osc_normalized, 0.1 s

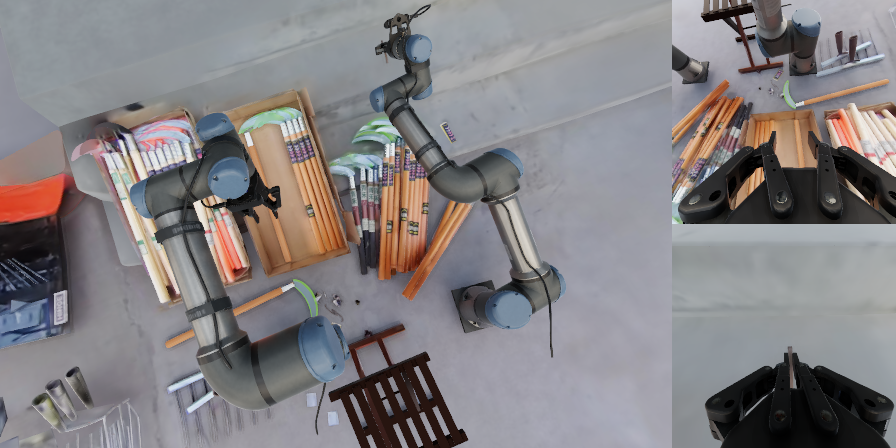R 1052 -260 256, 71 7 -70, 10 -100 0, 8. L 438 291 433, -46 -7 -88, 1 100 -9, 51. Camera 193 140 1295, 20 -4 -98, -24 -97 -1

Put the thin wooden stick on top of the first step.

[-0.017, -0.002, 0.038, 0.000, 0.000, 0.000, 0.19, 0.000, 0.000, 0.000, 0.000, 0.000, 0.000, -0.14]
